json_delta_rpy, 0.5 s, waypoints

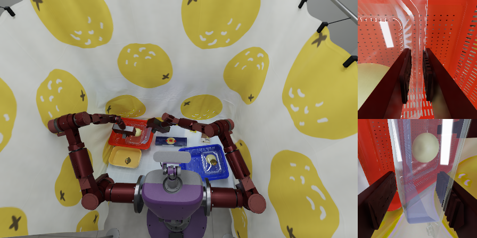R 515 231 180, 19 70 -68, 6 69 72, 41. L 482 427 98, 9 8 -99, 9 99 9, 11. Camera -116 -42 1310, 54 3 -84, 4 -100 -1

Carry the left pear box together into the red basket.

{"right": {"position": {"x": 0.1, "y": 3.4, "z": -18.2}, "grip": 0.39}, "left": {"position": {"x": 0.0, "y": 3.6, "z": -19.1}, "rotation": {"roll": 0.1, "pitch": 0.0, "yaw": -0.2}, "grip": 0.05}}
